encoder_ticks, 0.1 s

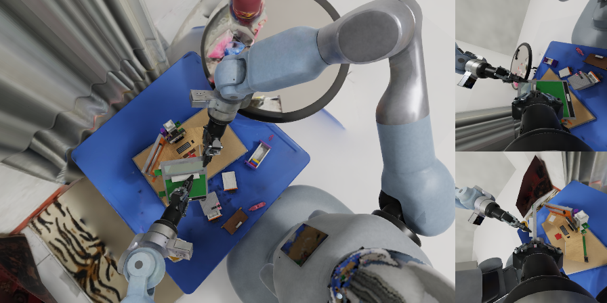R joints 62 67 -123 96 123 -24 -37, 401 4 269, -21 63 -75, 69 -45 -57, 10. L joints -6 -16 62 -119 15 -15 16, 398 60 256, 30 -78 -55, -39 43 -81, 7. Camera 267 52 1304, 10 -11 -99, -73 -69 0
2755,2809,651,3144,3451,1777,1623,10,1985,1863,2753,696,2218,1879,2231,7

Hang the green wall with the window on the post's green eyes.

2755,2809,651,3144,3451,1777,1623,0,1985,1863,2753,696,2218,1879,2231,22
